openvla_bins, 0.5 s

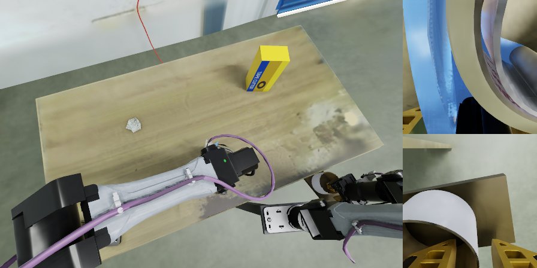R 487 213 674, -4 32 95, 40 87 -28, 27. L 17 146 571, -6 32 94, 98 20 -1, 59. Camera 610, 3 -31 -95

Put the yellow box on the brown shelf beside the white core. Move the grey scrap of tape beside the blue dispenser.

125 122 105 136 149 121 75 127 119 101 135 144 129 164
